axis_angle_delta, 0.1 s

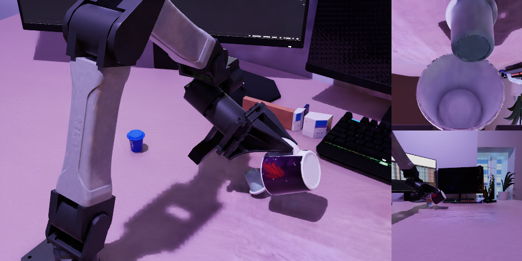R 330 -178 133, 0 -88 -47, 100 1 -3, 12. Camera -336 -441 611, 70 47 -54, 56 -83 0

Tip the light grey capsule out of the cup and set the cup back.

position: -0.1 0.6 1.0; rotation: -0.99 -0.13 -0.07 8.2; gripper: 0.0
